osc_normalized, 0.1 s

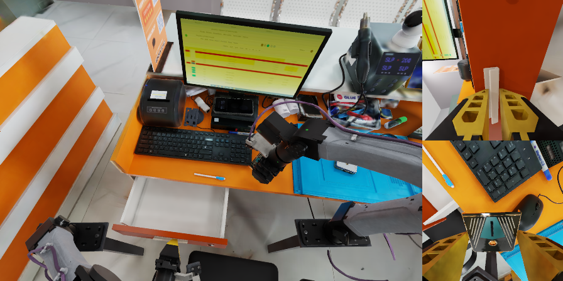R 193 -206 86, 16 16 -98, 75 -66 1, 74. L -18 89 -45, 95 -17 -28, -28 3 -96, 12. Camera -84 -22 707, 52 -1 -86, -2 -100 1

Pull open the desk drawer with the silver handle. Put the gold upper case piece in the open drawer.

[-0.071, 0.150, -0.011, -0.002, 0.002, 0.116, -0.34, 0.002, 0.001, 0.000, 0.000, 0.000, 0.000, 1.00]
